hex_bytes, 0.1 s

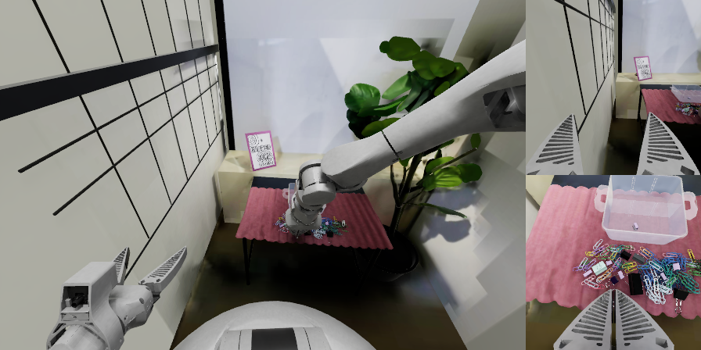R 114 584 491, 0 93 37, 100 0 0, 3. L -247 419 296, -3 33 95, 100 2 2, 119. Base. Camera 609, 0 57 82, 100 1 0

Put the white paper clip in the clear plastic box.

8227F67AF80780D800FF580080080080080080002F800800800
